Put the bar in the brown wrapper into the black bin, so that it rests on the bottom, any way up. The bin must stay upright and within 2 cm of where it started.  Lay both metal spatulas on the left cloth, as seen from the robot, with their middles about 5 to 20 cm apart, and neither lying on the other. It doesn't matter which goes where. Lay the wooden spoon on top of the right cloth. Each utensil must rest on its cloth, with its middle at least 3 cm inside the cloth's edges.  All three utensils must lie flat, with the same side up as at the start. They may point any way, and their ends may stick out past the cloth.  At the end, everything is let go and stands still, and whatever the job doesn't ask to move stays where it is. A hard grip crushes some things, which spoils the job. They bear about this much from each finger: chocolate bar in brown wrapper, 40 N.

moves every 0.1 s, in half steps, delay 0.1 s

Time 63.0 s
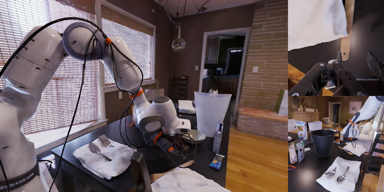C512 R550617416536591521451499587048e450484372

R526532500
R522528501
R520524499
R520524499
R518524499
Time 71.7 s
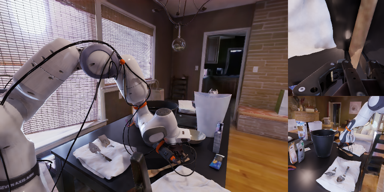C512 R553632425536590523448498586023e459497377

R515500490
R513500492
R513500492
R513500494
R512500496
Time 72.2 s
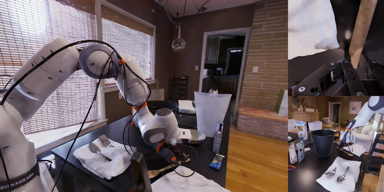C512 R554632424536590523448499586023e459497376

R510500501
R509500505
R507500505
R505500505
R503500504
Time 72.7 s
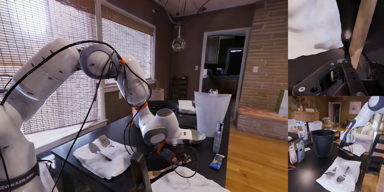C512 R555632423536590523449499586023e460498375

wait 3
R496472503
R492442503
R494400489
R492362473
R496370442
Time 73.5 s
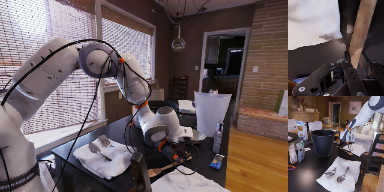C512 R557627424538589524448499586023e459496374

R496392416
R496424400
R488456419
R493478422
R497488426496496501490
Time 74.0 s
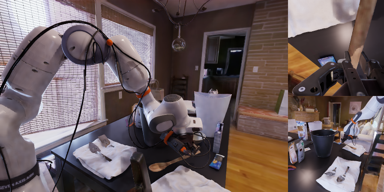C512 R562612411538589524450498587023e454487365

R505490419
R503490433
R506504430
R510516432
R514526431498496500490e514516470
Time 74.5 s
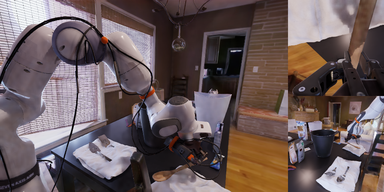C512 R565612398538590523451499587023e455487358

R514524443e513516478
R513532466
R510534486
R508536497
R508534499
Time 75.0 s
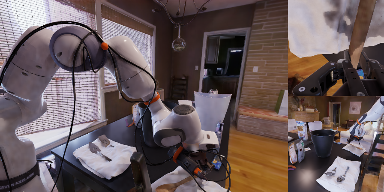C512 R567619388537590522450500586023e458491353

R510526497
R510520497
R509514495
R509512495
R509510495
